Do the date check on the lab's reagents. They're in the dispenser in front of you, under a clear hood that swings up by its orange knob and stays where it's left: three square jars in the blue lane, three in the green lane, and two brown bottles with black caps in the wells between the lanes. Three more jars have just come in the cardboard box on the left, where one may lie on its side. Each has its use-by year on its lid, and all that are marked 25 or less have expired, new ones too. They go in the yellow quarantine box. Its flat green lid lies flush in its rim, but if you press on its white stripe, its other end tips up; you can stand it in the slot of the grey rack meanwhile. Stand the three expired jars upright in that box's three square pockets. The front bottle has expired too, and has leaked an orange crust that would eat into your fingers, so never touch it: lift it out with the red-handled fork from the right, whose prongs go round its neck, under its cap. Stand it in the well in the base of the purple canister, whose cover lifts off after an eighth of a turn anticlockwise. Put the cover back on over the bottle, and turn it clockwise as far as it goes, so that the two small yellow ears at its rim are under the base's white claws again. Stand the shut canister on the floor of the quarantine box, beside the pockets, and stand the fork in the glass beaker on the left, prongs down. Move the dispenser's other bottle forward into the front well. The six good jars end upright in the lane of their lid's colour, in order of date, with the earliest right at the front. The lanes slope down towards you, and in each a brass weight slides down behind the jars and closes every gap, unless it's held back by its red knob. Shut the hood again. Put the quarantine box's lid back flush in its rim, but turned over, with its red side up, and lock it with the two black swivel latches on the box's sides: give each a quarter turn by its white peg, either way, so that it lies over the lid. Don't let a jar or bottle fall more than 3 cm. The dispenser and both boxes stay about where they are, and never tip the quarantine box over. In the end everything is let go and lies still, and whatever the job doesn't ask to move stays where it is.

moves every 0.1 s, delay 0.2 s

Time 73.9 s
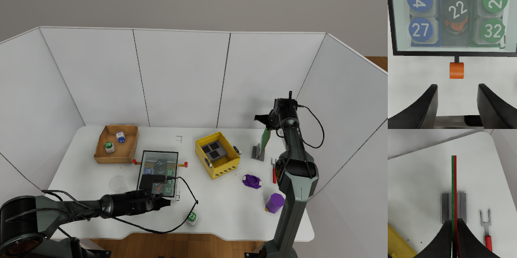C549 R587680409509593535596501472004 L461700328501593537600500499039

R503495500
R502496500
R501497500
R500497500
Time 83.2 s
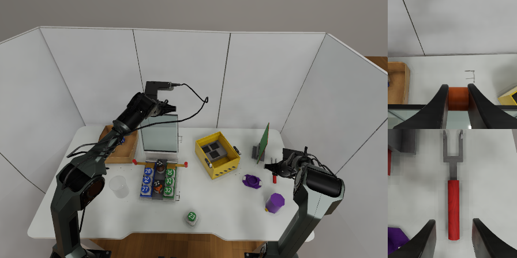C549 R600722373506595531598501479035 L463647402501572569600499499018

R501514502 L500488490500500500518
R501511501 L497474479
R500510500 L497464470
R500507500 L497467474
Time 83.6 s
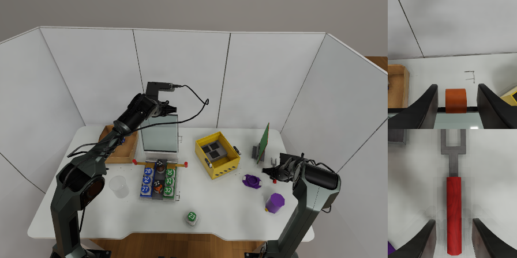C549 R600730374506595532598501479035 L464648402502572569600501496038

R500504499 L487472472
L476479470499498499500
L468481466498497499500
L474485474498497499500
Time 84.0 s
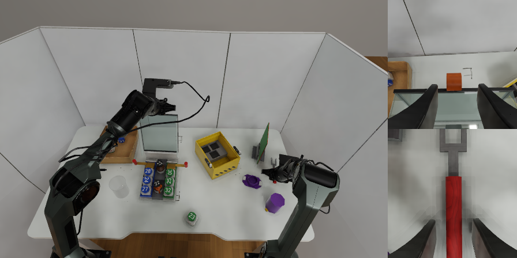C549 R600732374506595532598501479035 L463639395503572570600500496039

L473488474497497499500
L470490470496497499500
L467491467496497499500
L462496469496496499500
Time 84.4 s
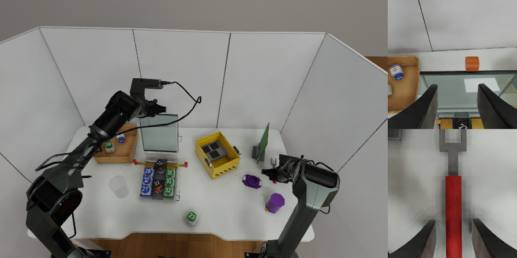C549 R600732374506595532598501479035 L455634388502572570600500497039

L459502473496496499500
L465505479496497499500
L468511487498498499500
L469516493499498498500
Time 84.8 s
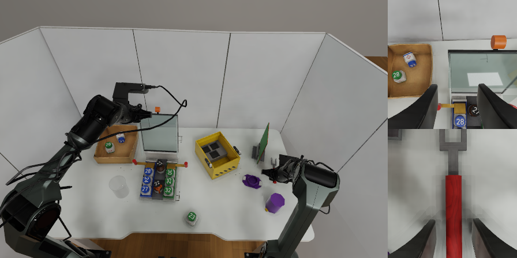C549 R600732373506595532598501479035 L444634379500574567600501499039

L469520496
R500499501500500500466 L468522498499498498500
R500499500500500500466 L469523500499498498500
R500499500500500500480 L469524502499498498500
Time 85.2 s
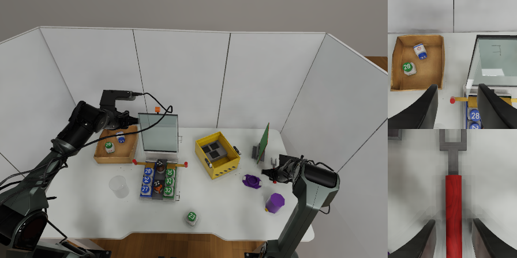C549 R600732373506595532598501479020 L432642377499576565600501501039

R500500501500500500486 L479516501
R500493500500500500486 L480517503500498498505
R500486500500500500486 L479520505500498498505
R499480500 L476525507499498498500
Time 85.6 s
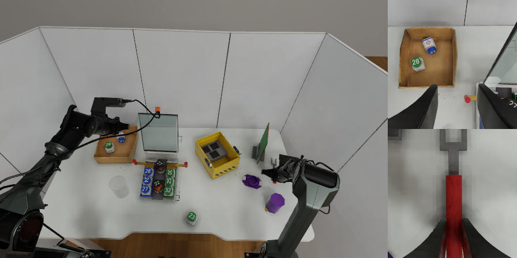C549 R600732373506595532598501479015 L423649378498577563600501502039

R491472493500501500490 L476529511
R484467487501501501490 L480532514498498499500
R477466481501502501490 L482535516498497499500
R481477486 L488524511498498498500
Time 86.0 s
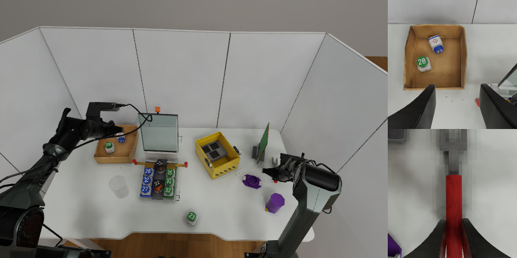C549 R599725371506595531597502476015 L414659381498578563600501503043

R480479483500500501490 L490524513498498498500
R479478480500501501490 L491527516498498498500
R476474474501501502490 L490534520498497498500
R481480481 L493526515499498498500
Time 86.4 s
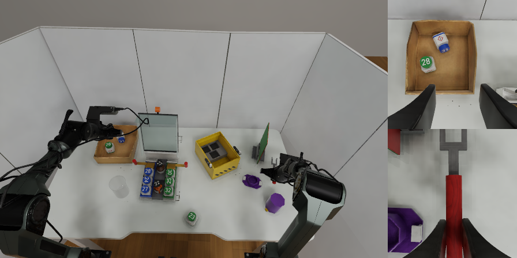C549 R593718365505595531597503475015 L410668386497579561600501504043

R479482481 L493526515499498498500
R475483479 L492528518499498498500
R471481475500500501490 L490533522498497498500
R478486481 L493524516498497499500
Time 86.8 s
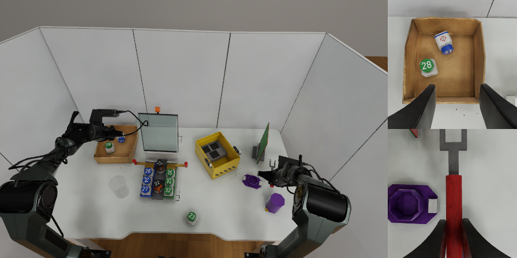C549 R588713359504595532596504474015 L408677391497580560600501504043

R475489483499497501490 L493521518499497499500
R470490484499495501490 L491521521500497499500
R463490482499493501490 L488527525500497498500
R472492486499495501490 L490520519500497499500
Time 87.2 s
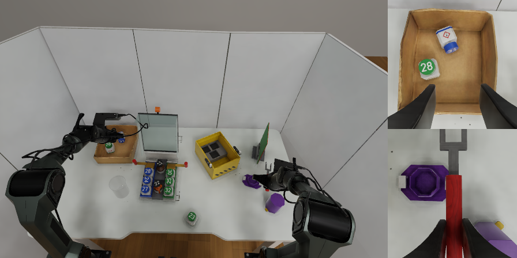C549 R578709352502595531597506475015 L405689397496582558600500505043

R470494489499493501490 L494509511
R465494491499491501490 L498498505
R458494491498488501490 L500494504
R471495493499492500490 L500494503
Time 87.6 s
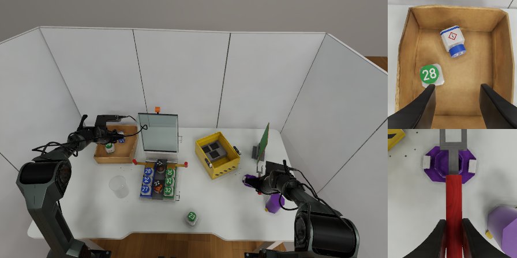C549 R568707348498595530598507482015 L402696401496582557600501506043

R471495492499491500490 L500494503
R466495491499490500490 L500496501
R459495489498487500490
R471496492498491499490
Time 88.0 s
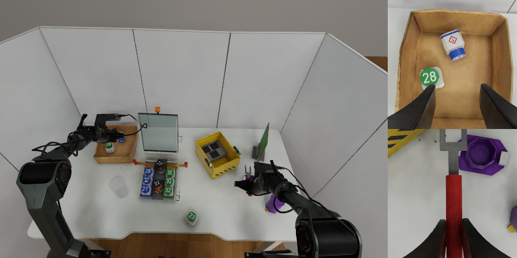C549 R556706345494596528599508492015 L402694402496581558600500508043

R472495490499491499490
R468493489500489499490
R461492486500487499490
R473493491500491499490
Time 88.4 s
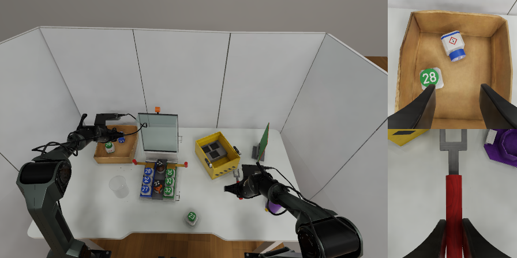C549 R546706341492597524600507504015 L402694402496581558600499509043

R474492489500491499490
R471491486501490499490
R463491481501487499490
R474491487501491500490
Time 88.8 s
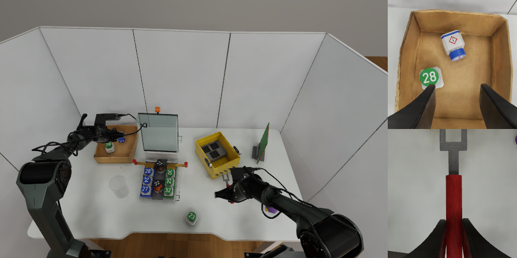C549 R538706336491597522599507513015 L402694402496582558600499509043

R476491485501491500490
R474490481501489499490
R467490475502487499490
R477491483502491499490
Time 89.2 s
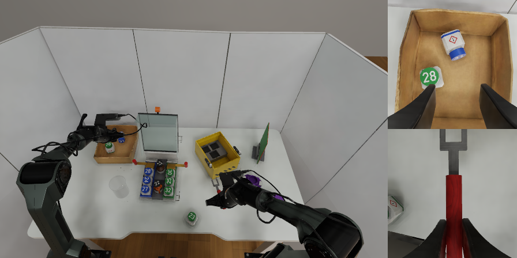C549 R528705328489597519596506526015 L402695402495582557600499509043

R477490483502491500490
R475489480502490500490
R469488474503488499490
R478489483503492499490
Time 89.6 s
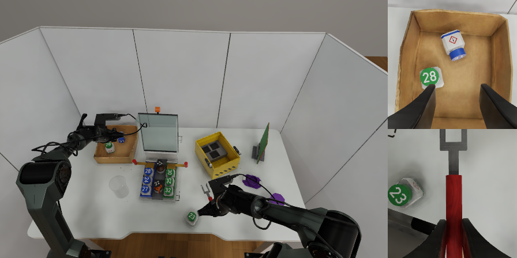C549 R520704321488598518593505538015 L402694402495582557600499509043

R474489490503495499490
R468489494503496499490
R460489493503496499490
R457491500503499499490
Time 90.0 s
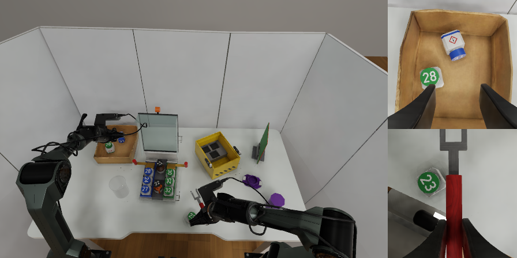C549 R511701315487597519589503545015 L402694402495582557600499509043

R457493507503503499490
R457494512504505499490
R472496509503503499490
R472499510503504499490
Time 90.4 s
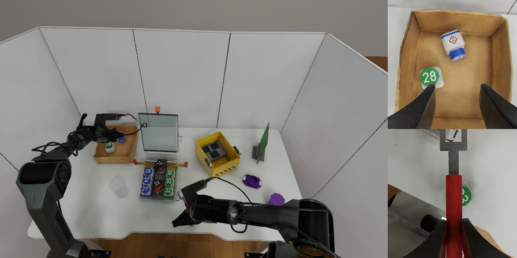C549 R498699315487597522590502544015 L402694402495582557600499509043

R468500512503505499490
R463501513504506499490
R472500510503504500490
R477501508503504500490
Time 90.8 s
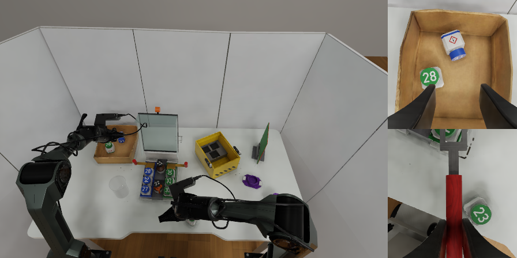C549 R487700319488596524592502539015 L402694402495582557600499509043

R480501507503503499490
R480501507503503499490
R482500506503503500490
R486500505502502500490
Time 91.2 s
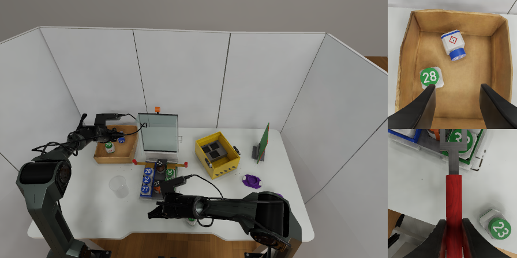C549 R479701321489596527594501535015 L402694402495582557600499509043

R488499504502502500490
R489499504
R490499503
R490499503502501499490
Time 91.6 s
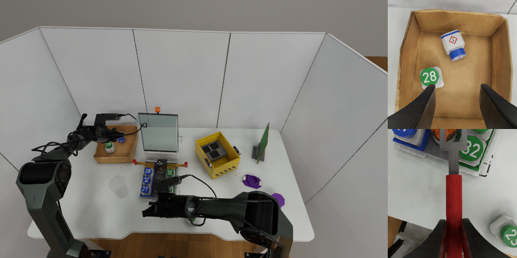C549 R474703323489595528595502532015 L402694402495582557600499509043

R491499503503501499490
R494498502
R496497502
R498496501
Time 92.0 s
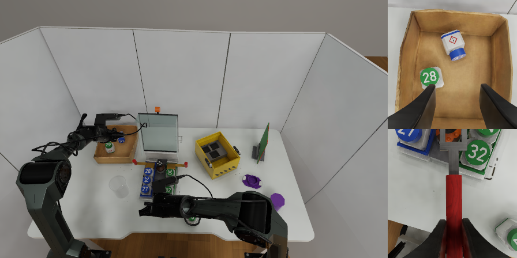C549 R472703323490595529595501530015 L402694402495582557600499509043

R498496501
R499496501
R498496501
R499497501
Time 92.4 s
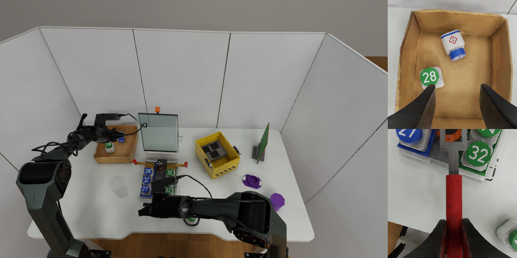C549 R472703324490595530595501530015 L402694402495582557600499509043

hold
hold
hold
hold
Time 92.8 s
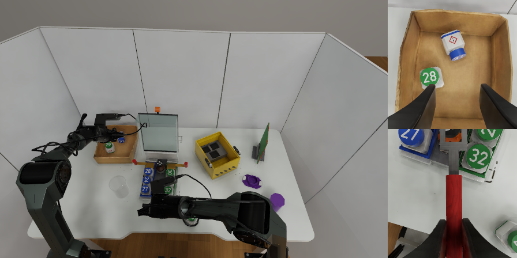C549 R471702324490595531595500531015 L402694402495582557600499509043

R501511489
R502522479499499501490
R503524478
R501524487
R500521496
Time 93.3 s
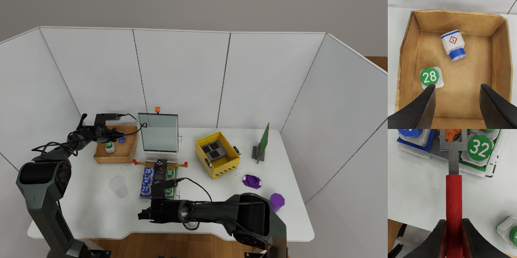C549 R472705320491595531595499531015 L402694402495582557600499509043

R500521501
R500522501
R501516501
R501510501
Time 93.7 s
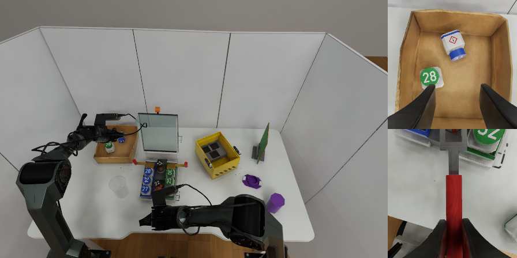C549 R472712318490595531595500531015 L402694402495582557600499509043

R500505507
R499503513
R497502517
R495500520
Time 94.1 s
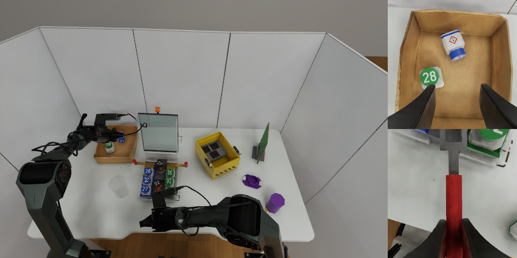C549 R472715319490595531595500531015 L402694402495582557600499509043

R494500519
R494501519
R495501518
R495501518
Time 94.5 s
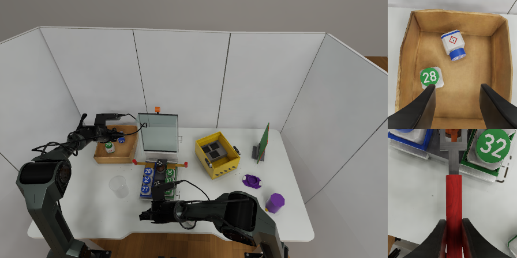C549 R470715325490595531595500532015 L402694402495582557600499509043

R497500512
R499500507
R500496502
R501493501
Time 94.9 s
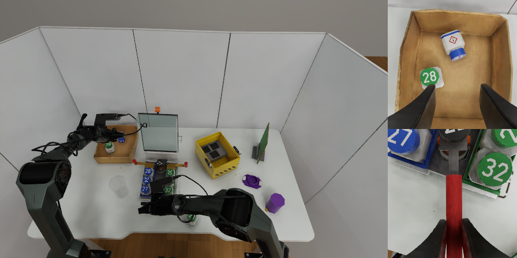C549 R468715330489594531595501532015 L402694402495582557600499509043

R501490500
R501487500
R501485500
R500482501
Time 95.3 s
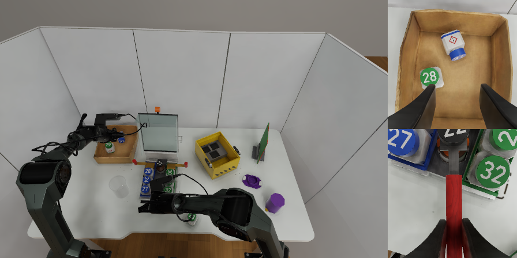C549 R468714330490595530595500532015 L402694402495582557600499509043

R500473500
R499463500
R499455500
R499453499
